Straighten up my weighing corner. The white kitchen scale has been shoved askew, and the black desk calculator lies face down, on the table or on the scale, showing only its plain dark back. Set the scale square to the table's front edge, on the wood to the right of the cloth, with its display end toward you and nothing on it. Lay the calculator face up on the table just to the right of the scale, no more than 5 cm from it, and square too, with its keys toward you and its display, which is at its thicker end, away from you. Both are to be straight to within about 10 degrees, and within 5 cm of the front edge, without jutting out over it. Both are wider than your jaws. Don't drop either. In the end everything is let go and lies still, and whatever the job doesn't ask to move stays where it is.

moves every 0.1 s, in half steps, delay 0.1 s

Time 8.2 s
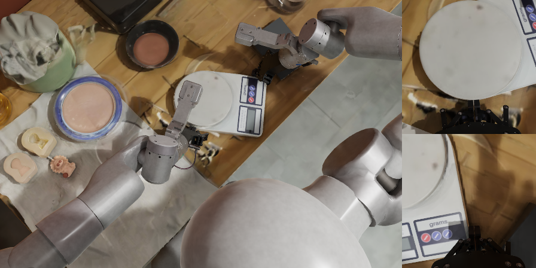C576 R531765357458590509529504596001e613652323 L490765321524585547594493466001e423683235

R526504453489534498500 L481498536506524513500
R520502451488532500500 L484496535507522512500
R516502450488528500505 L486496532505518510500
R510502463493520500505 L493496522505514508500
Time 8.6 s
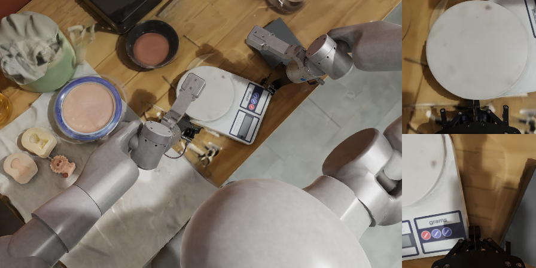C576 R536765351462591515552508585001e613646321 L486765327524586546587502451001e424678240

R505502470496516499505 L497498519503512507500e508500510
R503502471494514498500 L499500516501510506500e507504507
R503502471493512500500 L502500516502508504500
R502502475494510501500 L507504507502508501500
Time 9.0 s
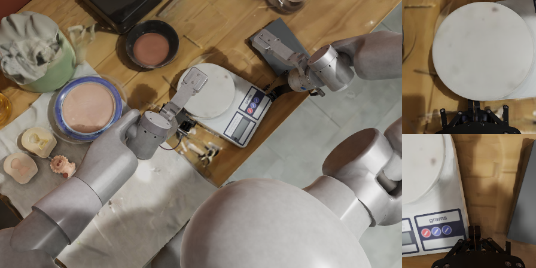C576 R538765347464592518563510577001e614644320 L484764331523586546582508444001e425676242

R502502475494508501500 L506504506502508501500
R500502474494510501500 L505502508501508503505
R500500500500500500500 L500500500500500500500
R500500500500500500500 L500500500500500500500
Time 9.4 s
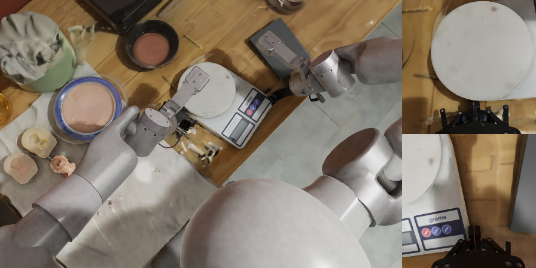C576 R539765345465592519568511573001e614643320 L484763332523586545580509441001e426675243

L507506490
R499500494 L505506489
L503502492
L501502496
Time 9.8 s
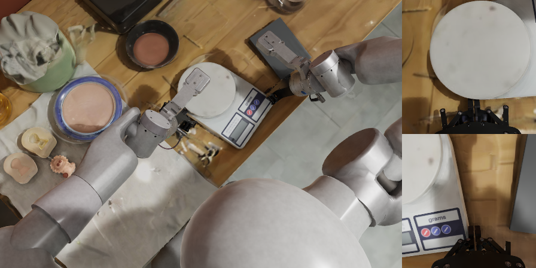C576 R539765345465592519568511572002e614643320 L484764331524586545580509440002e425675243

L501502496
L501502496
L502502497
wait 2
R499500494 L494498491
R497500491500504500500 L488496485
R494500480499508502500 L472482470501494498500
R493500471497510501500 L462470459502488497500
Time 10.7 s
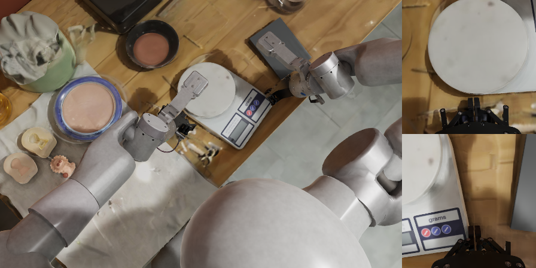C576 R539765344466592520570511571002e614644320 L483763328524586545580508441002e423675239

R491502466497510501500 L459460454506480494500
R489502466496510502500 L461456453508476491500e459514416
R490502472496508502500 L475468465505482492500e473516435
R491502473497506501500 L479476460504480491500
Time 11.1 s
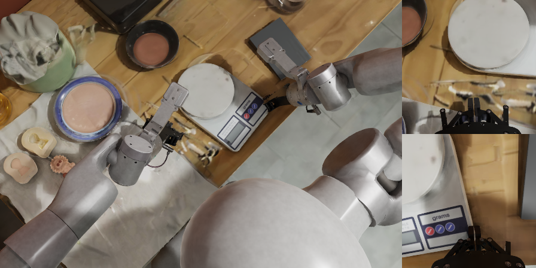C576 R537764340467592522575511565001e614644320 L475755320521583552588507453002e416675226

R493502471497508501500 L476466453507474490500
R491502473494506501500 L479474460505480492500
R498494484496504502500 L480474461505480492500
R503484495 L475466455507474490500
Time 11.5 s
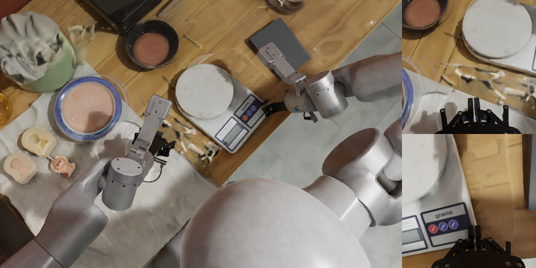C576 R536764336467592523578513561003e614645320 L470749312516580558594504467002e412676214

R508488510500502500500 L482478465504484493500
R506494509 L495494485
L502502497
L503502499e502512497
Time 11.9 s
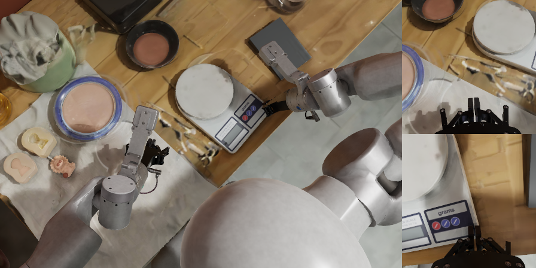C576 R537763336466592522578515560003e614643319 L466745307514578562597502476002e410676205

L503502499
L504504498
hold
hold
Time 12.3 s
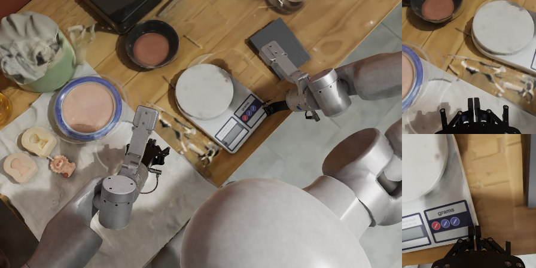C576 R537763336466592522579514560003e614643319 L467746307514578561597502476002e410677205

R503496507501496498500
R506492513503490499500
R510478535507484500513
R518468550510482499513
R519458565512484500529
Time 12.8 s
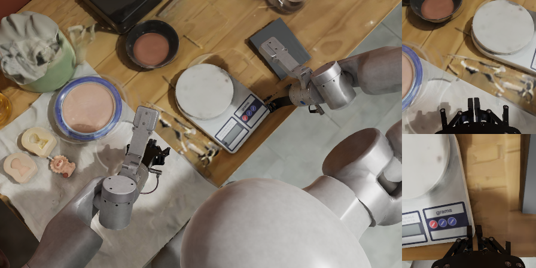C576 R538760340465591520573513567010e614639317 L467746307514578561597501476002e410678205

R520456568511484502522
R518464557511490502522
R514474540507494500511
R504488519503496499506e509502489
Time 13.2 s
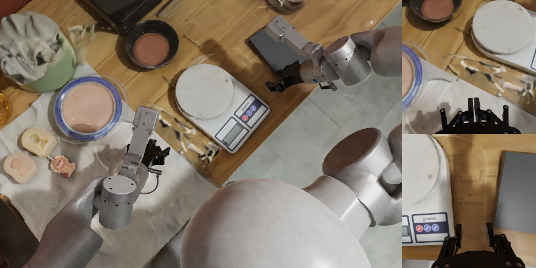C576 R541753350461590522566510574040e614632312 L467746307514578561597501476002e410678205

R501496510e509508494
R496498502
hold
hold
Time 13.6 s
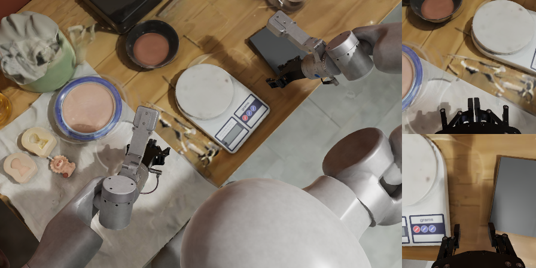C576 R542752352461589523565509575043e615633312 L467746307514578561597501476002e410678205

hold
R496500502e501502503
R486504507503496499500e498512511
R472506517504490498500e496524524
R458508525505486496500e494538534
R445508536505486496500e491550542
R433508540507486497500e489564546
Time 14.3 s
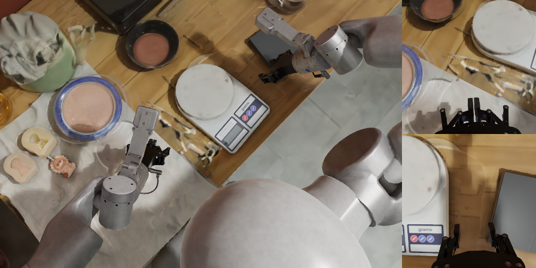C576 R535752357462590523560505580043e614638316 L467746307514578561597501476002e410678205

R428504548507490500500e490576544
R426500552508494503500e489586538
R433496559508500503500e489592531
R447496563505506503500e490598522
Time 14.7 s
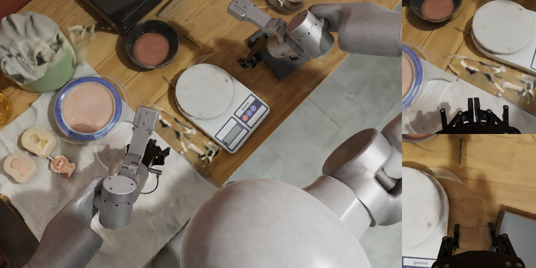C576 R522751368461588527555498584043e612653324 L467746307514578561597501476002e410678205

R463496567504512505500e493600510
R475486575505518508500e493598500
R513502568499524504500e499596487
R540522555493526500500e500590478
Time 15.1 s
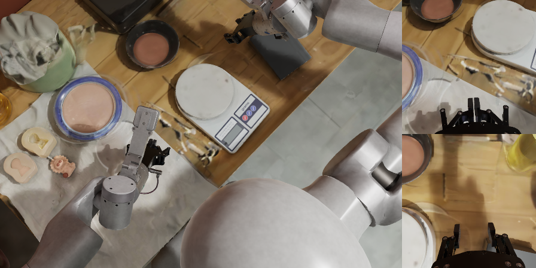C576 R516748383462586535562496578043e611672326 L467746307514578561597501476002e410678205

R553522551493528500500e499580476
R556522542493526500500e501568472
R558524528493522500500e501554472
R550522518493518500500e503538478
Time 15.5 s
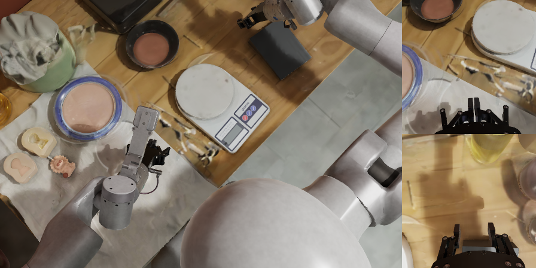C576 R526751394469587538575498566043e611686321 L467746307514578561597501476002e410678205

R534518510496512499500e503524485
R515508503e500510493
R504504498
hold
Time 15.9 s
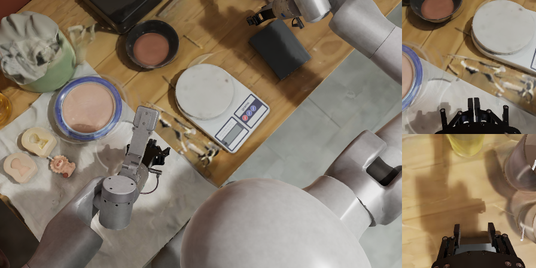C576 R532754396472588538580499561043e611691319 L467746307514578561597501476002e410678205

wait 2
R499512497
R501522498
R503538495e506478506
R507546493e508474505
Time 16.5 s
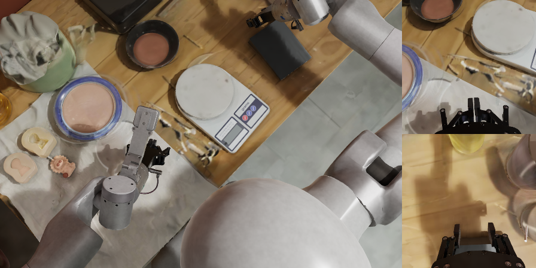C576 R532757395471588538580500561043e611691318 L467746307514578561597501476002e410678205

R523540479
R528528468
R531516453498494499500
R536510442498492499500e537470465
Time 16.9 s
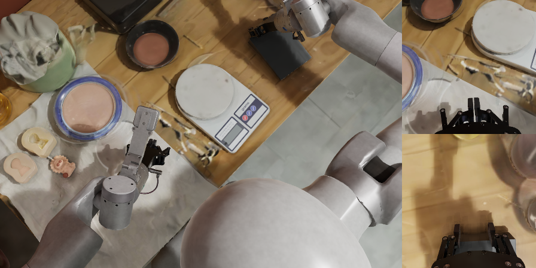C576 R535762391470588538579500561043e615687316 L467746307514578561597501476002e410678205

R542510439498492496500
R543514435496492495500
R542512436497492498500
R541508438497492501500
